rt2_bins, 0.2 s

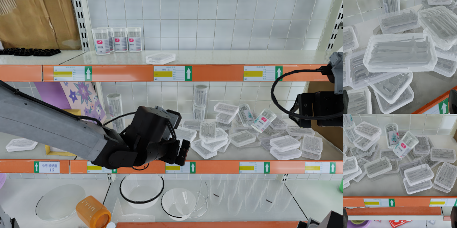R 191 -353 227, 84 -1 -55, -1 -100 0, 98. L 294 -33 79, 80 -42 -42, -48 -87 -4, 97. Camera -215 -20 438, 89 -2 -46, -2 -100 0

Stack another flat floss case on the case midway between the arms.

0 128 128 128 128 128 128 0 129 128 129 127 127 128 0
